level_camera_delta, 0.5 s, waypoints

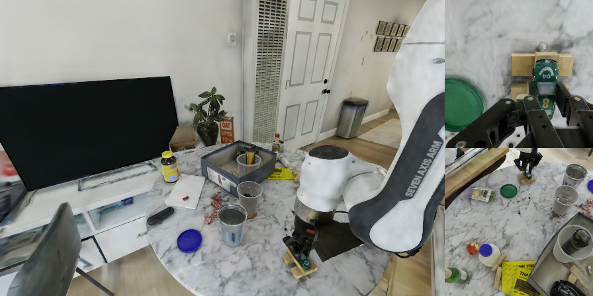R 216 519 332, 0 100 0, -95 0 -31, 26. Camera 567, -1 44 90, 100 3 0

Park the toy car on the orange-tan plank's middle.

R500496500500500500529
